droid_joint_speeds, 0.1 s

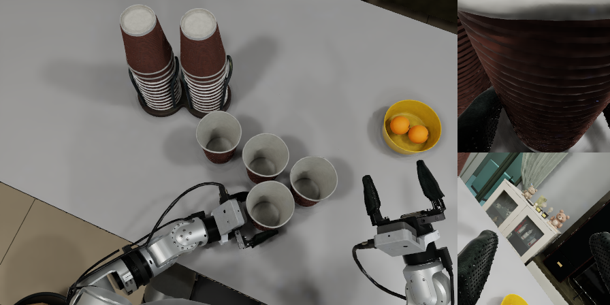R joints -4 -49 -5 -7 18 -14 27, 352 -167 279, 77 61 19, 34 -65 68, 74. L joints 0 23 -37 4 -15 -2 -13, 280 -7 42, 65 -73 -18, -75 -66 0, 71. Camera 67 -16 961, 31 13 -94, 38 -92 0

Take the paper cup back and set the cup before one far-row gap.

[0.01, 0.00, 0.00, -0.01, 0.00, -0.01, -0.01, 0.05, -0.01, 0.01, 0.01, -0.01, -0.01, 0.01, 0.00, 0.12]
